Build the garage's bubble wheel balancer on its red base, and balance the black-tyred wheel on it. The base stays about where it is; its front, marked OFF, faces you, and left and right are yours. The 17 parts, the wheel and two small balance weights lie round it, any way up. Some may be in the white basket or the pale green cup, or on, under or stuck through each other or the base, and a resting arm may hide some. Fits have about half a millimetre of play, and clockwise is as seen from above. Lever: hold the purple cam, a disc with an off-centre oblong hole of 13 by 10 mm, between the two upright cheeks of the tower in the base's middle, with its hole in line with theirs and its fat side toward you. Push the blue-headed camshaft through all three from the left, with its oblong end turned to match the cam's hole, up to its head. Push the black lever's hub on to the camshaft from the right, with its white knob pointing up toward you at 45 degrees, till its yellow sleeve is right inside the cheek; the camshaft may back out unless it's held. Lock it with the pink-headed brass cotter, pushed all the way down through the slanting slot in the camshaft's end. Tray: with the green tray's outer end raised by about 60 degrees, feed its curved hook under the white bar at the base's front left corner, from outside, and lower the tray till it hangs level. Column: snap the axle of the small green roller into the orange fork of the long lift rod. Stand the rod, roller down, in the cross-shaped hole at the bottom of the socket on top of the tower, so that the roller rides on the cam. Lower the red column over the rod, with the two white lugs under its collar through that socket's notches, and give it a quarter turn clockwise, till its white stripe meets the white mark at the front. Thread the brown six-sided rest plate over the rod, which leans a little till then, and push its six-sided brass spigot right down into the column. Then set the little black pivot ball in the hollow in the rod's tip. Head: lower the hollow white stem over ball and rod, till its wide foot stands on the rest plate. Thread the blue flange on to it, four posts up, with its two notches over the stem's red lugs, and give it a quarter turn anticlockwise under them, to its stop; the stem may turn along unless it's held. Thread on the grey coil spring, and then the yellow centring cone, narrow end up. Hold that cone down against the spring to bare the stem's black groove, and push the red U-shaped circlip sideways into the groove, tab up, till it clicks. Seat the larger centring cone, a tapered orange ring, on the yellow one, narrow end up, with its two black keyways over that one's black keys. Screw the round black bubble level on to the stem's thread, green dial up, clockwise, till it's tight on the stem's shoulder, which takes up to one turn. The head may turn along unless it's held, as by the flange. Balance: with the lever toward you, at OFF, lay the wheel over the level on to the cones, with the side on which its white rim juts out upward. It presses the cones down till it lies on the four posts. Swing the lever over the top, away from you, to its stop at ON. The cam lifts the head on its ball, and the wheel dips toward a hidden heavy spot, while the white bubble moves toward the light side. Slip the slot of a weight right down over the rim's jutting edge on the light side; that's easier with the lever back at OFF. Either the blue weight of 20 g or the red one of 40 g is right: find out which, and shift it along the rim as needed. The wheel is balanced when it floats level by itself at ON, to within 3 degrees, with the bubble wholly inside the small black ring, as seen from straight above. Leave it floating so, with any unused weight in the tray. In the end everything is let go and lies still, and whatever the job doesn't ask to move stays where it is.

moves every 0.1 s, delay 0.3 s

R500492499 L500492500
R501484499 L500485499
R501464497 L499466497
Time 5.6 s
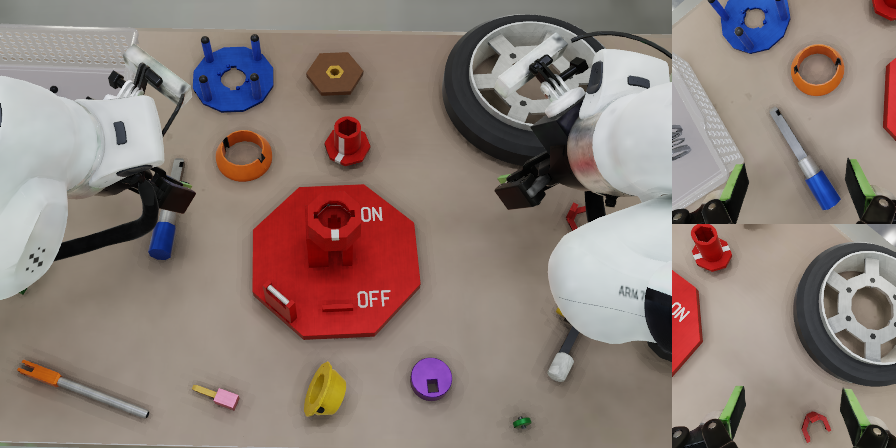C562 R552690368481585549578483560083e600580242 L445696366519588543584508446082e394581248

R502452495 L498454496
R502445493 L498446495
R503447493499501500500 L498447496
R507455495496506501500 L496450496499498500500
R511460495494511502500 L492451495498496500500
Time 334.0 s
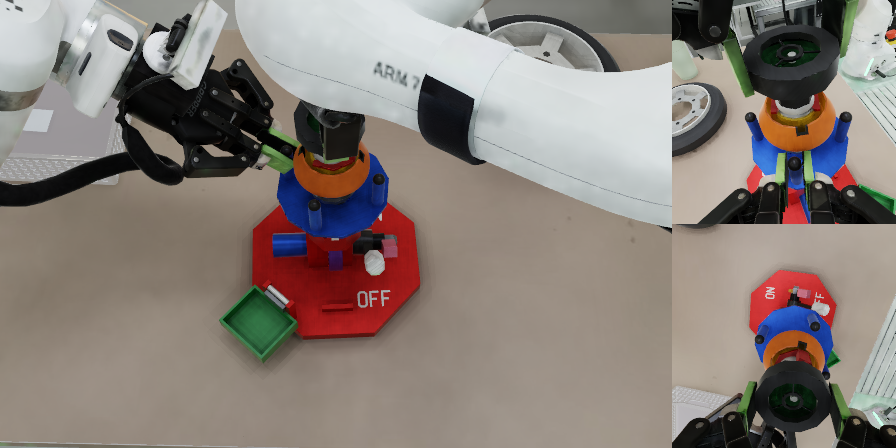C562 R495648347500600500510500400063e582583264 L487665352584550477473501404013e395582264

R502501500 L499501495
R502501500 L499501495
R502501500 L499501494
R502501500 L499501494
R502501500 L499501494
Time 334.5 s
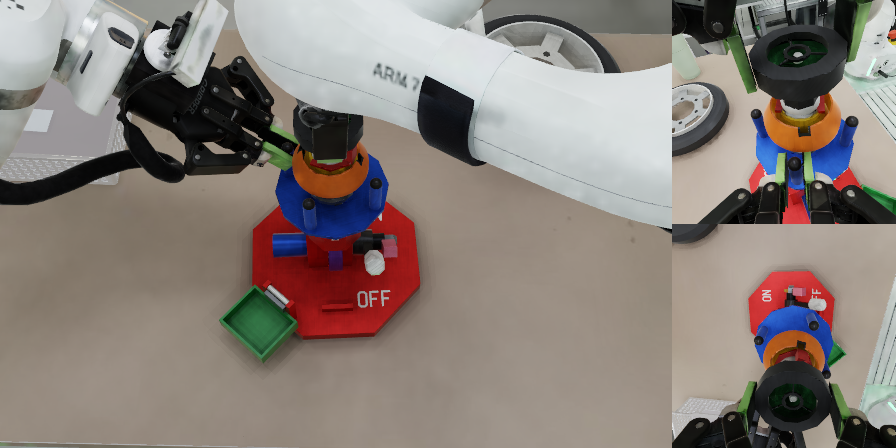C562 R495648347500600500504500400063e582583264 L487665352584550478474501403013e395582264

R501501499 L499501494
R501501500 L499501494
L499501494
L499501494
L499501494
L499501494
L499501494
R501501500500500500516 L499501494499502500516
R501501500500500500516 L499501494499502500516
R501501500500500500516 L499501494499502500516
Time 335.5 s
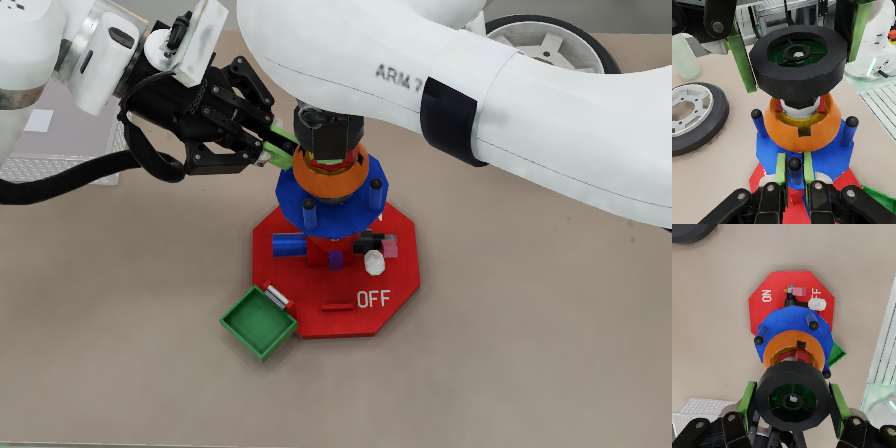C562 R495648347500600500504500400063e583583264 L487665352584550478474501403013e395582264

R500499500501499500512 L497501500500500500509
R500497500 L495500502
R501498500 L497500500
hold
hold
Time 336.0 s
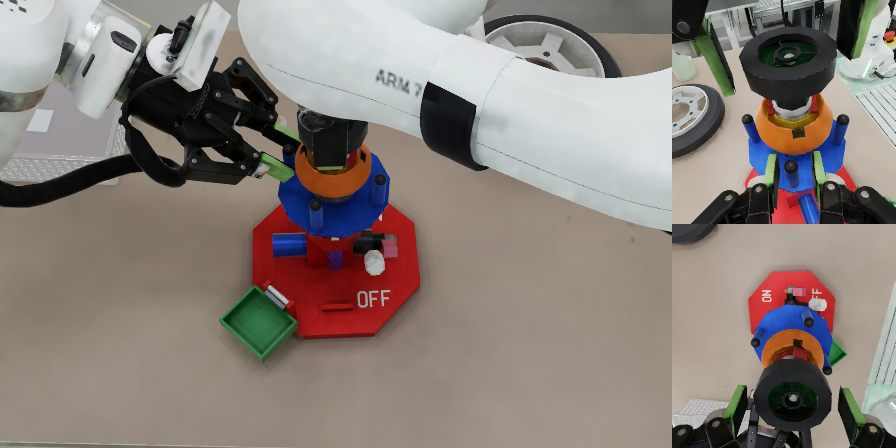C562 R495649347500600501504501400079e583583264 L487665351584549476473500404029e395582264

hold
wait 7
R500495500500500500475 L496498502
R500489500500500500475 L492495503
R509482505499500500477 L480490504
R518479510499500500486 L472488504
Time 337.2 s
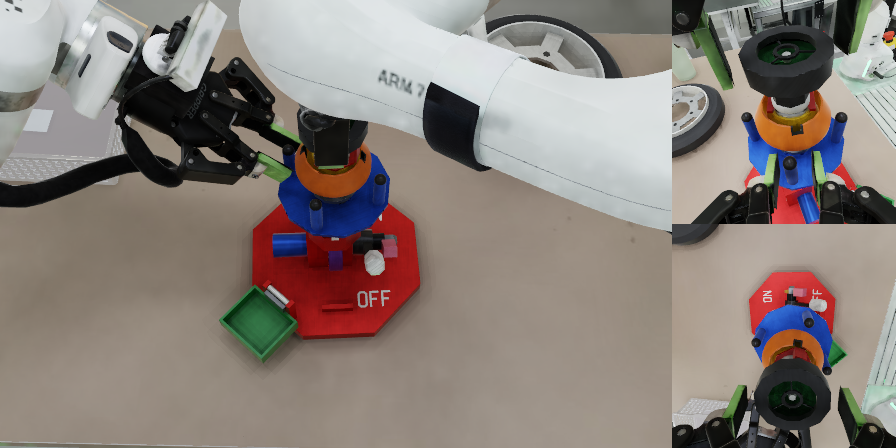C562 R496648347500600501504501400077e584583264 L486665351584549476472500404029e394582263

R536485521500500500491 L461490502
R549492527500500500491 L457494500
R557502535501500500491 L467498498
R557505540 L478499498
R550514530500499500500 L494501499
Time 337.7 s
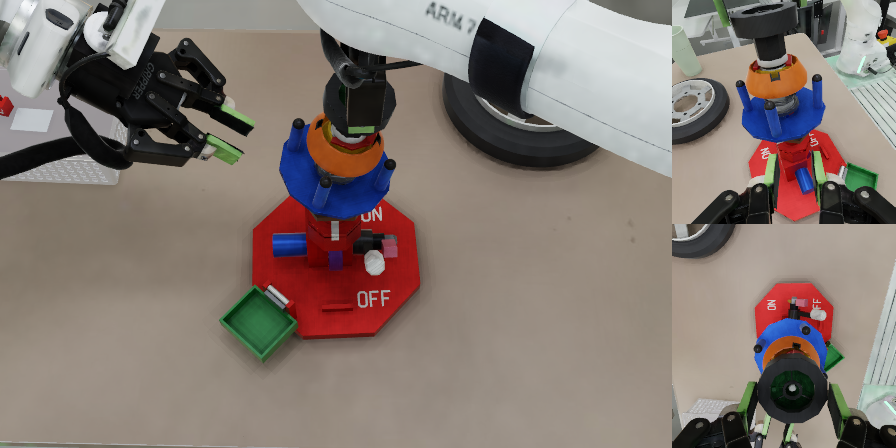C562 R508641352500600498504499400063e587582264 L470660353584549476473500404029e390581261

R546518527
R547525528501499500500
R500500500500500500500 L500500500
R500500500
R499497500
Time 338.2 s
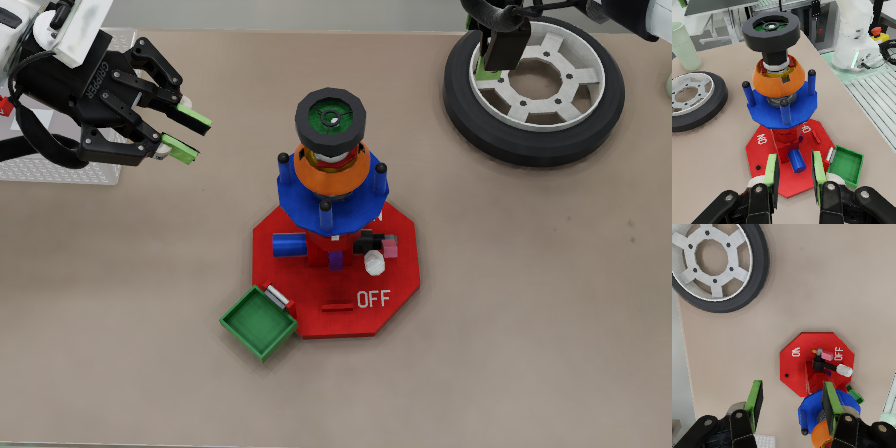C562 R537647370500600500504500400054e594581265 L464660352584549476472500404029e387581259

R518509512
R500502501
R493499497
hold
R502500501
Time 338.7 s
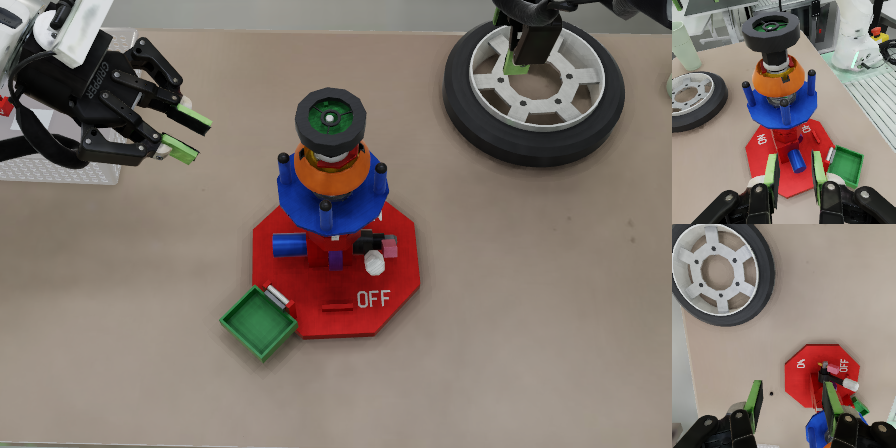C562 R536647370501600500504500400054e595581265 L464660352584549476472500404029e387581259

hold
hold
hold
hold
hold
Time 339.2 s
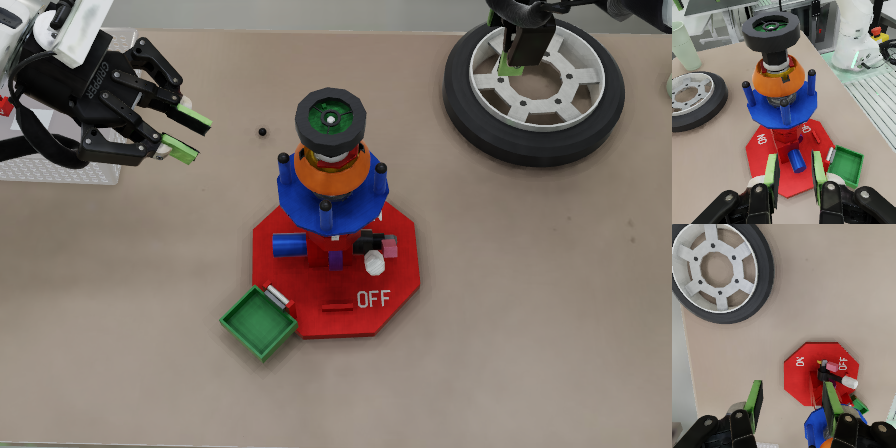C562 R537647370501600500504500400054e595581265 L464660352584549476472500404029e387581259

hold
hold
hold
hold
hold
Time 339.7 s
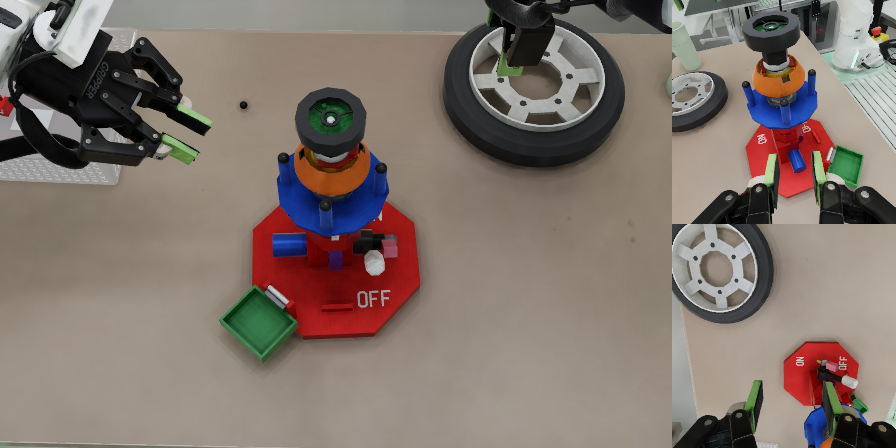C562 R537647370501600500504500400054e595581265 L464660352584549476472500404029e387581259

hold
hold
hold
hold
hold
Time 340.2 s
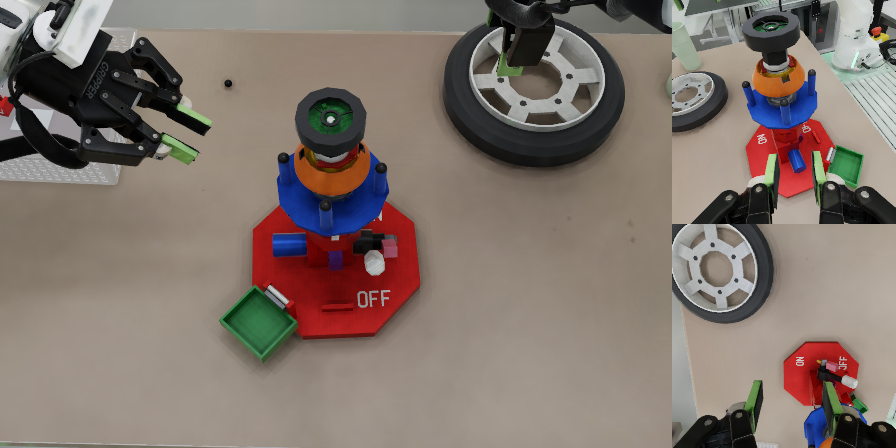C562 R537647370500600500504500400054e595581265 L464660352584549476472500404029e387581259

hold
hold
hold
hold
hold
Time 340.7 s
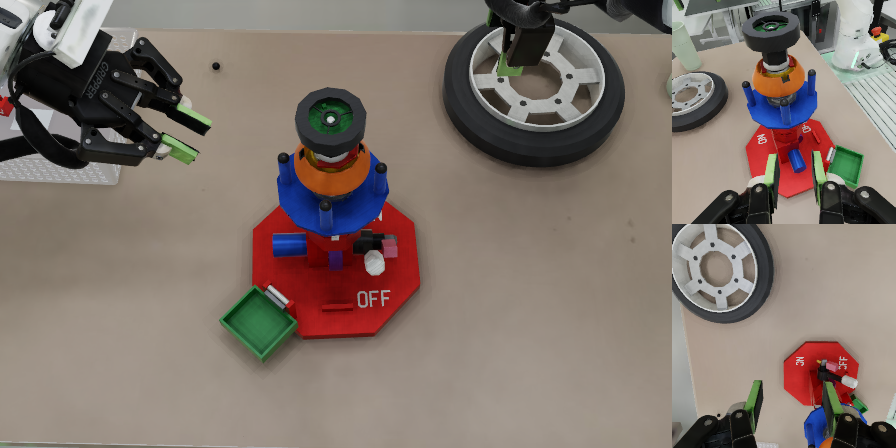C562 R537647370500600500504500400054e595581265 L464660352584549476472500404029e387581259

hold
hold
hold
hold
hold
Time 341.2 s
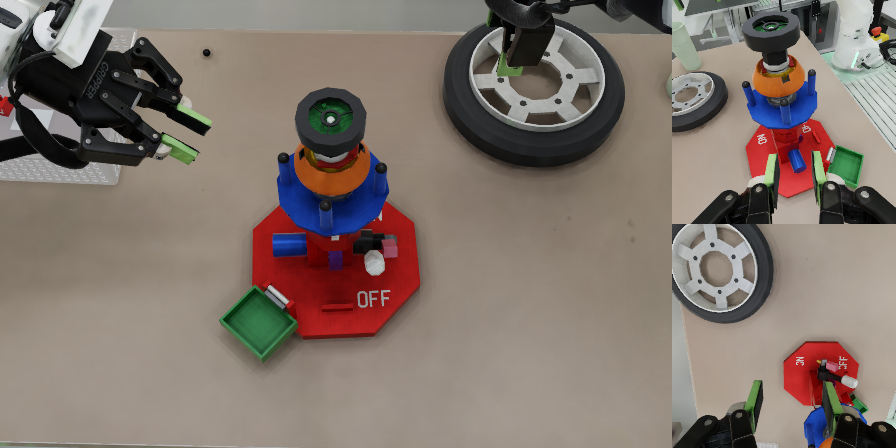C562 R537647370500600500504500400054e595581265 L464660352584549476472500404029e387581259

hold
hold
hold
hold
hold
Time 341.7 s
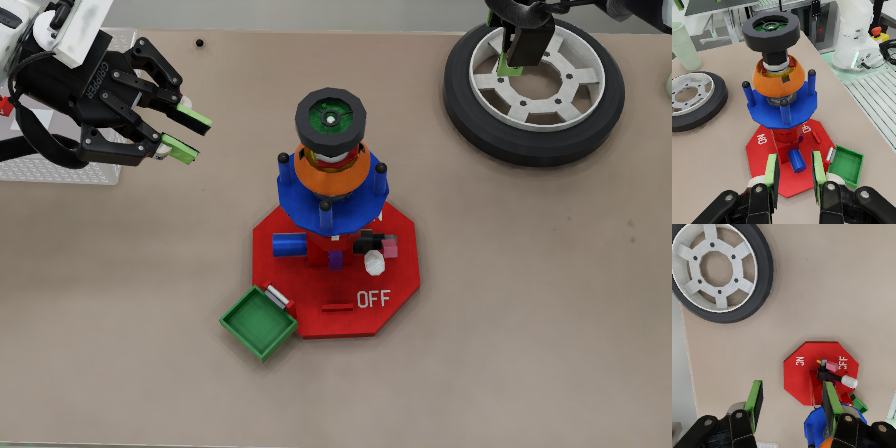C562 R537647370500600500504500400054e595581265 L464660352584549476472500404029e387581259

hold
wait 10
R494499497500498500525 L498504508500499503500
R488497494500497500525 L497508516501499505500
R474492486500494500523 L493517533501498512500
R465489480500492500515 L490524547501497516500
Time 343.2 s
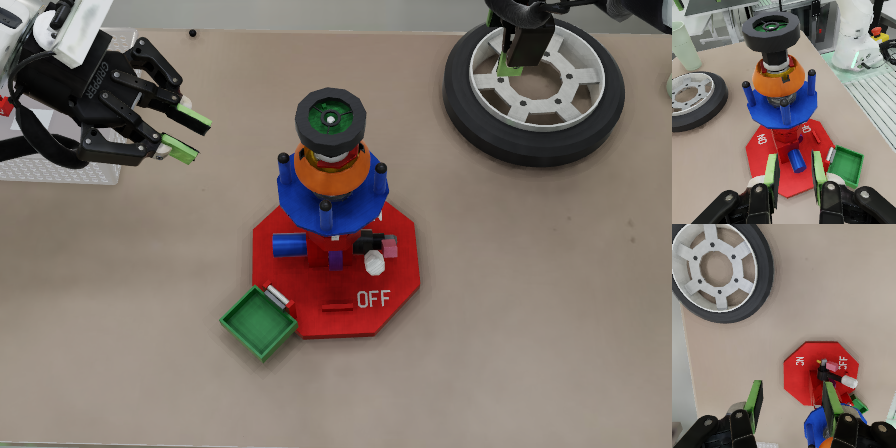C562 R536647370500600500505500400056e594581265 L464660353584550477473500404029e389582262

R458487476500491500508 L488527555502496519500
R459488478500491500500 L488528555502496519500
R459488479500490499500 L486527554502496519500
R458487478500490499500 L487527554502496519500
R459488478499491500500 L487527555502496519500
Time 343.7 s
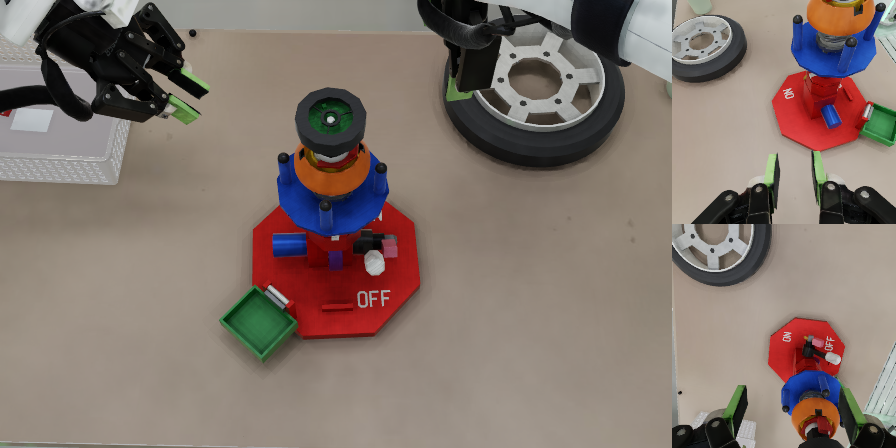C562 R518642359500600501520501402080e591582264 L459673377568572485481497402029e401585275

R462488479499491500500 L488527555501496519500
R474491487500494500500 L486527556501496519500
R482494491500496499500 L486527556501496519500
R494498497 L487526555502495519500
L487526555502495519500
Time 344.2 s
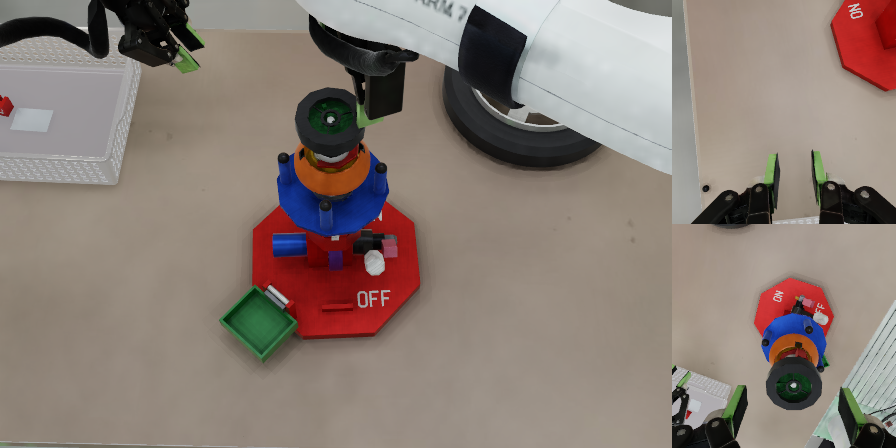C562 R497636348500600501536501407080e583583264 L452689409537593494491497400029e417600296

L487526553501496518500
L486525552500496518500
L489517538500497513500
L493510525500498509500
L495502510500498504500
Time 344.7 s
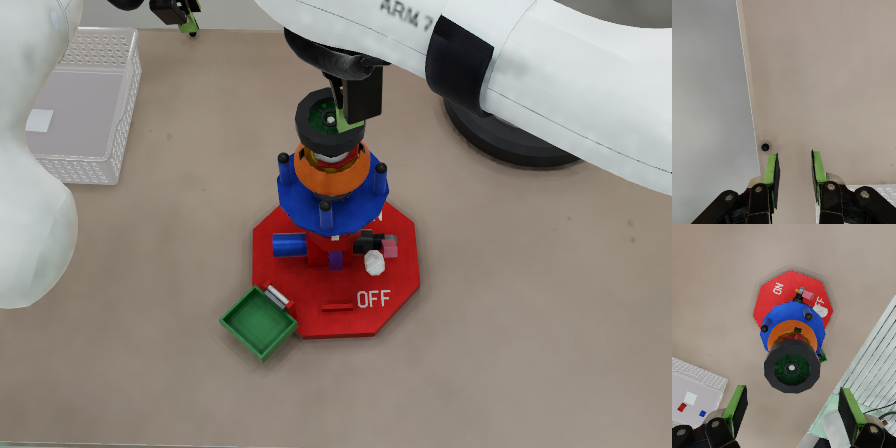C562 R496635348500600501537501407080e581583264 L446703436506600500499500400029e424622314

L497500502
L498501498
L498502499
L498503500
L498502500
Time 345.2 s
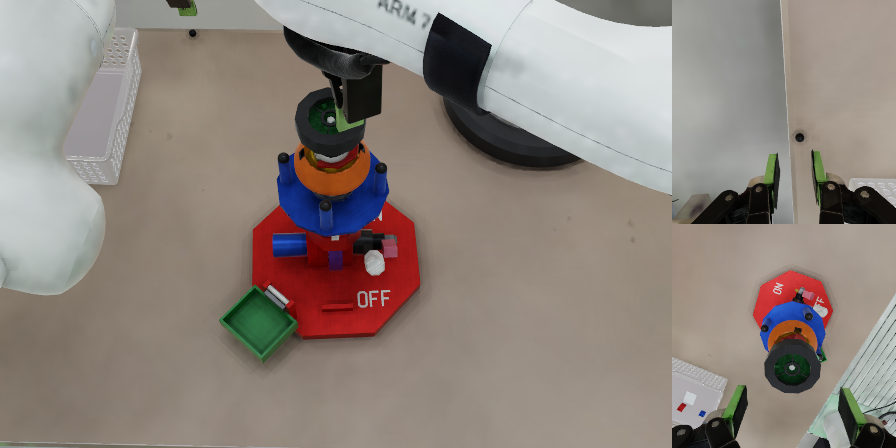C562 R496635348500600501537501407080e581583265 L445704440500600500501500400029e423635322

hold
hold
hold
hold
hold
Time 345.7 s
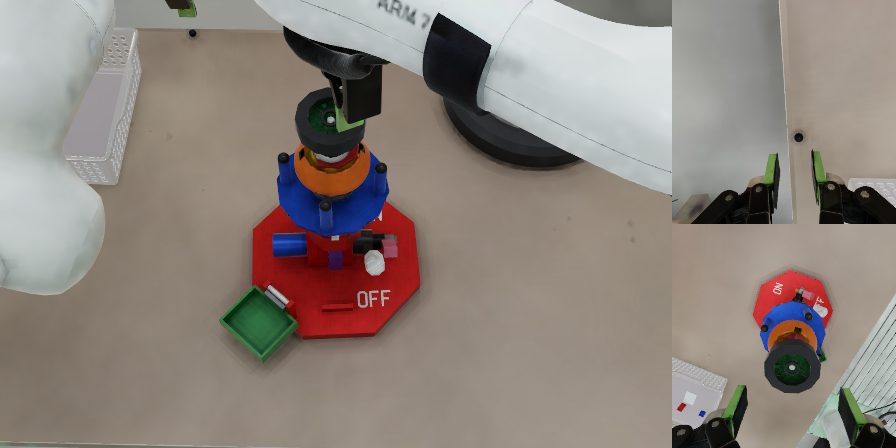C562 R496635348500600501537501407080e581583265 L444704440500600500501500400029e423635322

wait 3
L499505499
L499510498
L499519498
L499524497
L499523497
L499518498
L500509499
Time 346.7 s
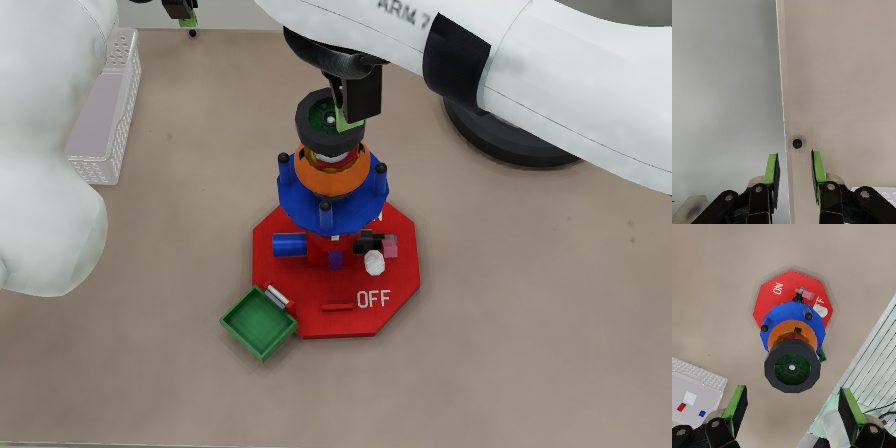C562 R496635348500600501537501407080e580583265 L444713439500600499501499400029e424635322

L500505500
L500502500501501500471
L499502500501501500471
L499501499500500500473
L499501500500500500482
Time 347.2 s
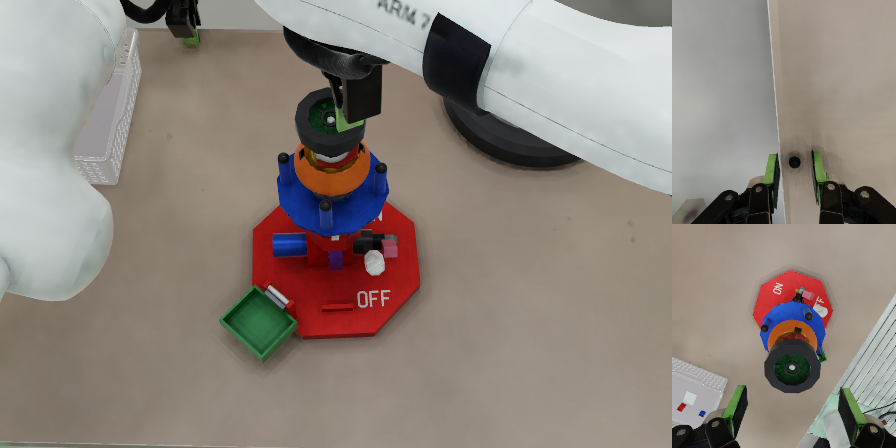C562 R496635348500600501537501407080e580583265 L444717439500600500501500400022e425635321

L500501500500500500490
L500501500500500500490
L500501500500500500490
hold
R500505500
R500510500
R500519501
R500525501500501500500
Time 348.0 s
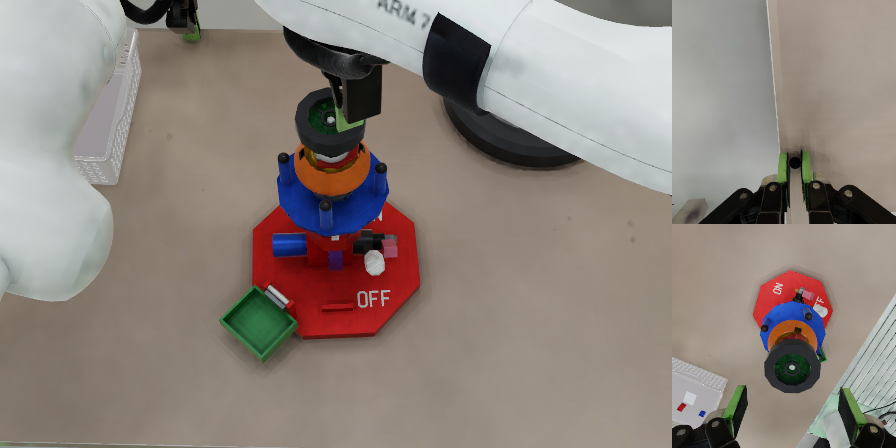C562 R496636348500600501537500407080e581583265 L444717439500600500501500400010e425635321

R501523500
R501519499
R501510499
R501507499
R500503500501500501460
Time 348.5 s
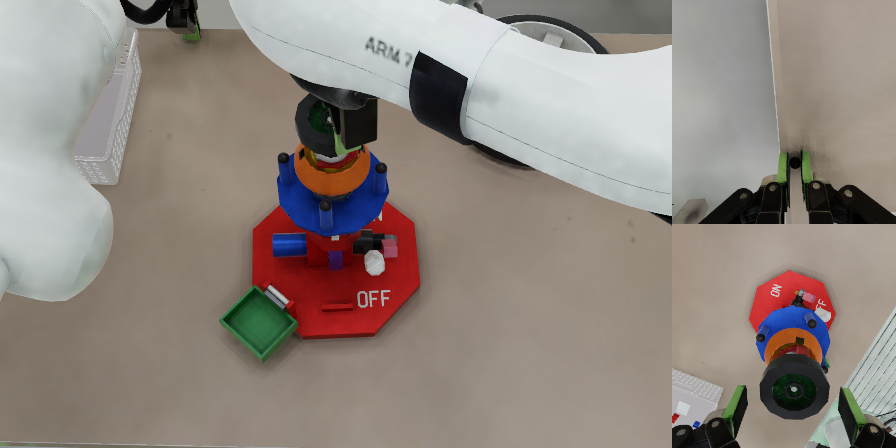C562 R496646348501600500536500407080e581583264 L444717439500600500501500400010e425635321

R500502500501500501460
R501500499500500500460
R501500499500500500460
R501500499500500500460
R501500500500500500460
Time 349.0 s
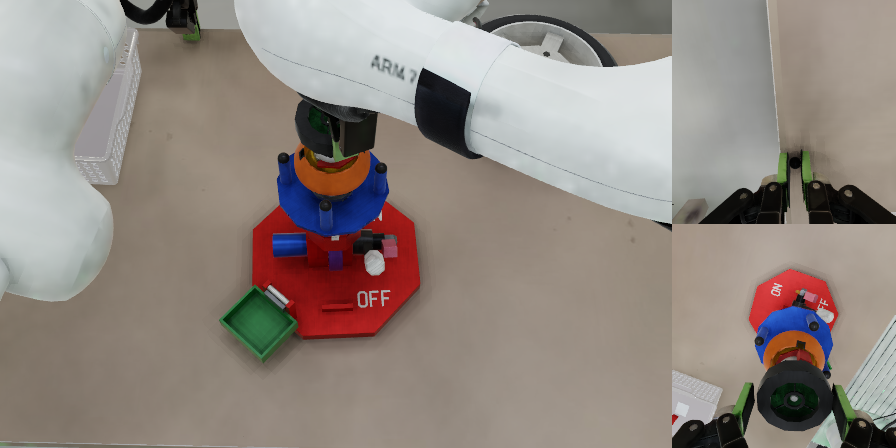C562 R496648348500600500536500407063e582583264 L444717439500600500501500400010e425635321

R501500500500500500460
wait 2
R500498500 L500496500
R500496500 L500491500
R500488500 L500478494
R500480500 L499466487
R500470500 L499461469
R499466500 L499464457
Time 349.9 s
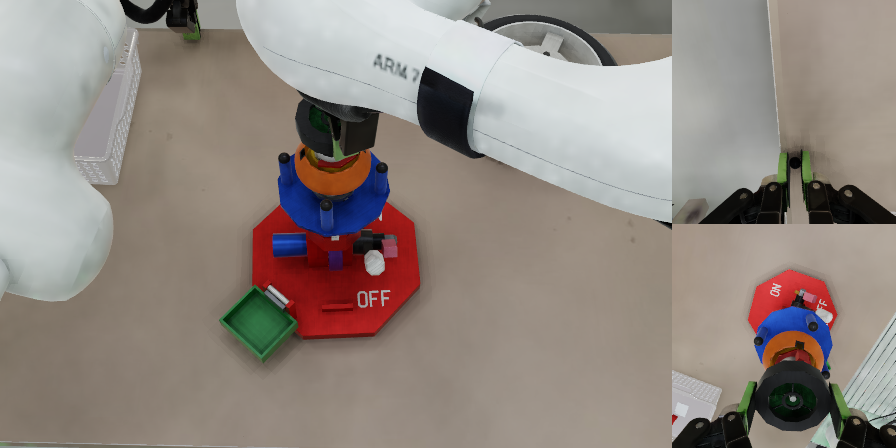C562 R496646348500600500537500407063e582583264 L444712438501600500501500400010e426628317

R499462501 L499467450
R498462501 L498466450
R508468501 L497466450
R517475501 L498466450
R535487502 L498466450
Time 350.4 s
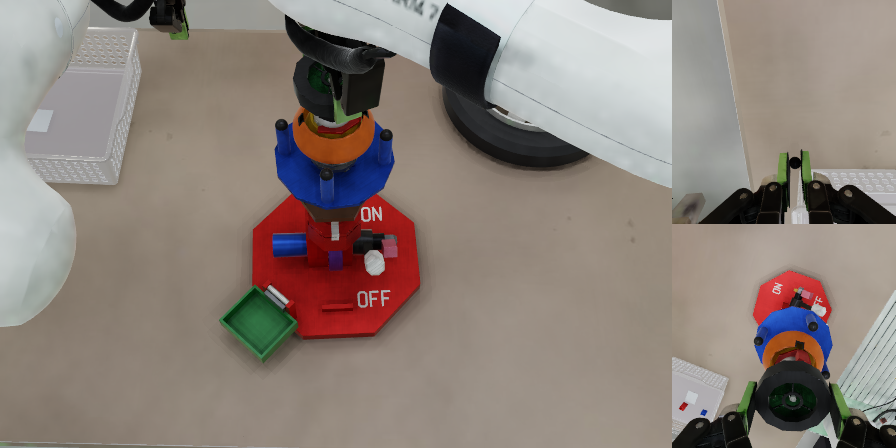C562 R496630348500600501536501407063e582583264 L444696419500600500501500400010e424608302

R546493501 L498466450
R553499499 L497466451
R551499500 L497466451
R550500501 L497466450
R550500501 L498467450
